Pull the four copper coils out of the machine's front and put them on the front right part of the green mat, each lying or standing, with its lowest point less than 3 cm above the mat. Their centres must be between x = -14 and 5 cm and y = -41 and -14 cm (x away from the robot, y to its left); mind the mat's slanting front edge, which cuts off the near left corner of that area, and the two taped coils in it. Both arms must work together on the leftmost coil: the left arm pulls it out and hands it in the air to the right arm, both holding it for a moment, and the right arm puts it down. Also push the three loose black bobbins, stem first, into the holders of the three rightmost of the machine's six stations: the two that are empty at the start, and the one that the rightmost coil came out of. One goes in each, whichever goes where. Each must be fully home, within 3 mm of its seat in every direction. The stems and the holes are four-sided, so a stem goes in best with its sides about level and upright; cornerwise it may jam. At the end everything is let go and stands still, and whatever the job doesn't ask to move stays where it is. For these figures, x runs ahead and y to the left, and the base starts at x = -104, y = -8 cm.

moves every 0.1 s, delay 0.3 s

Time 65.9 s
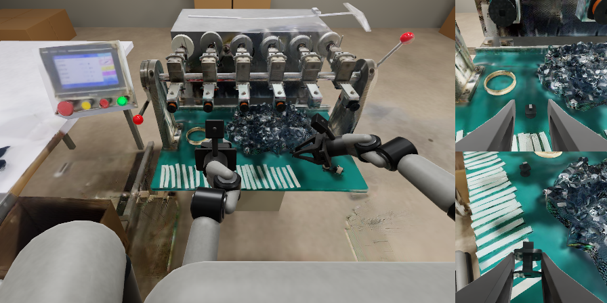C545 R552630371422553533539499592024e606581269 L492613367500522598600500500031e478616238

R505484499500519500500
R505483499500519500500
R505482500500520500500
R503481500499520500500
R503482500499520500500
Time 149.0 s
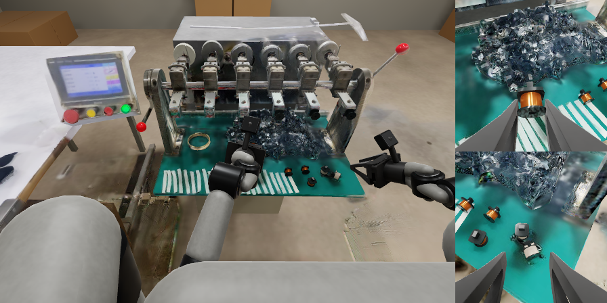C545 R596626362460557572587499549039e607579241 L517616369533547582593499463025e472606253

L518511497500505501500
L517510498500505501500
L525514496500506501500
L534520493499508501500
L520511496499505501500
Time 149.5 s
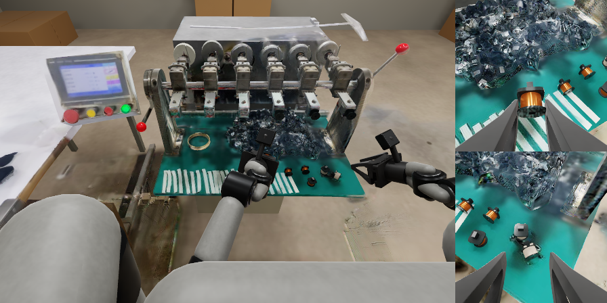C545 R596626362460557572587500549039e607579241 L528623366541549577589499454025e472605254

L518509498500505501500
L525512498500507501500
L533519494499508501500
L520512496499505501500
L516511499500504500500
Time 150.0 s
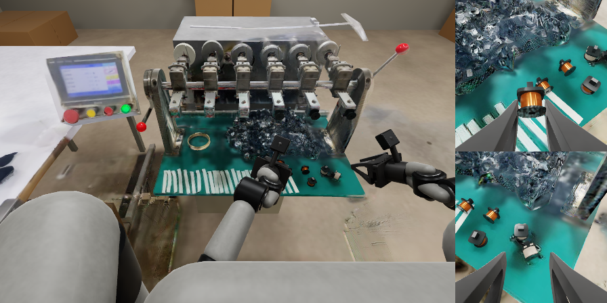C545 R596626362460557572587500549039e607579241 L542631364550549571582499443025e474605257

L516515500500504500500
L516518497499504501500
L510517498
L507512500
L504512500500501500500
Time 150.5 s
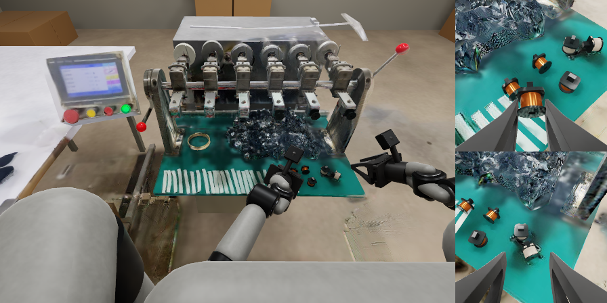C545 R596626362460557572587500549039e607579241 L551639362554550567578499438025e477604259

L502510500
L500509501
L500507501
L500506501
L499507501
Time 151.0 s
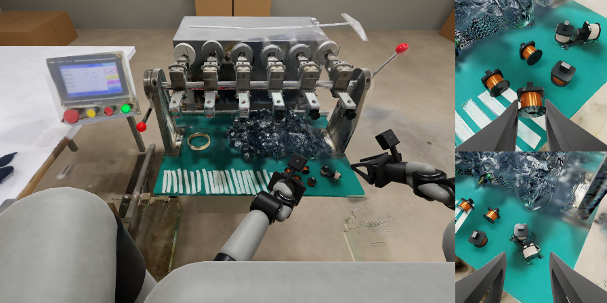C545 R596626362460557572587500549039e607579241 L554645361556550566577499436025e479603260

L499508501
L499506501
L499503501
hold
hold
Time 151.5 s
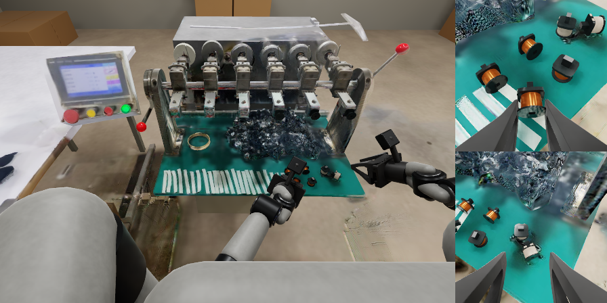C545 R596626362460557572587500549039e607579241 L554649361556550566577499436025e479603261

hold
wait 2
L499499500500501501517
L500499500500501501517
L499499500500500500511
hold
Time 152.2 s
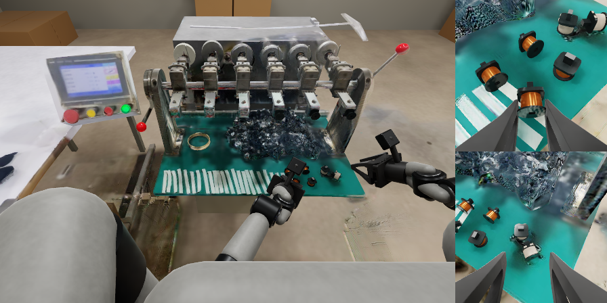C545 R596626362460557572587500549039e607579241 L554649361556551566576499436027e479603261

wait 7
L500494500
L500488500
L498476499
L497469496
L487471490
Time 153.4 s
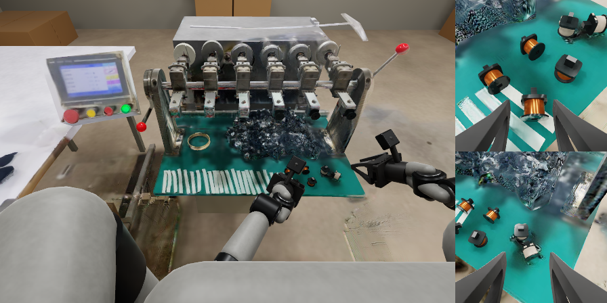C545 R596626362460557572587500549039e607579241 L553647362556551566577500436040e478603260

L477479484
L472489479
L473491477
L474490480
L485495487
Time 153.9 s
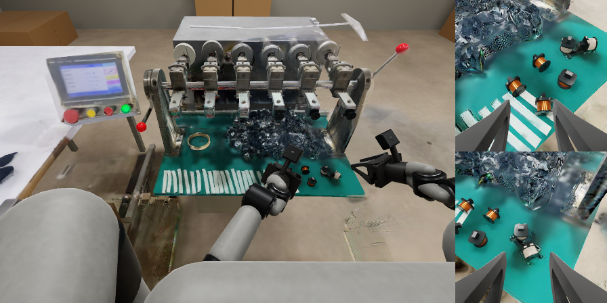C545 R596626362460557572587500549039e607579241 L546634359555549567577500436040e473604257

L487497490
L487494489
L485493490
L488497491
L491498492
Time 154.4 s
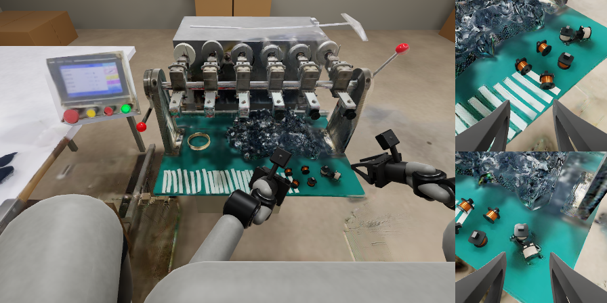C545 R596626362460557572587500549039e607579241 L537630352556550566576500436040e464605250

L493496494
L496498496
L497499495
L495498495
L494497495e489497499
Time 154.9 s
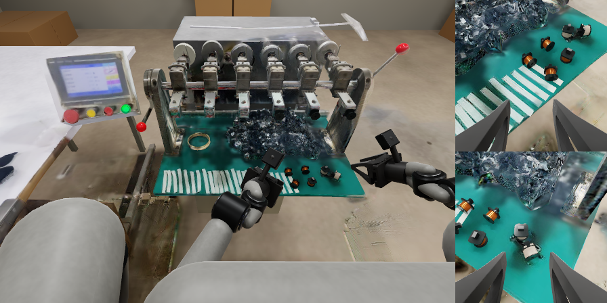C545 R596626362460557572587500549039e607579241 L532627350556550566577500436040e459605246

L494497495e489497499
L496499496
L498497500
hold
hold
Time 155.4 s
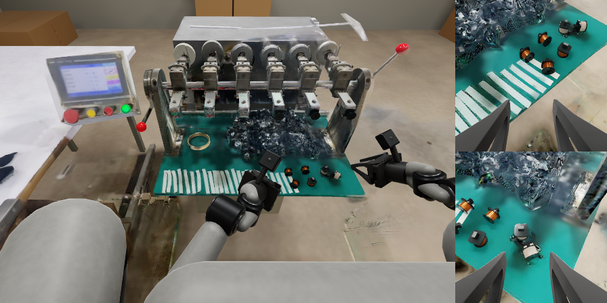C545 R596626362460557572587500549039e607579241 L530627347557551565576499435040e456604245

hold
hold
hold
hold
hold
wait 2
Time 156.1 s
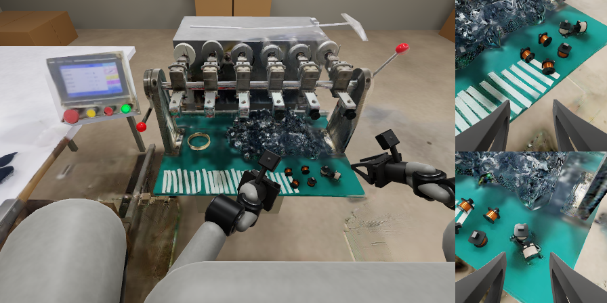C545 R596626362460557572587500549039e607579241 L530627347557551565576499435040e456604245

hold
hold
hold
hold
hold
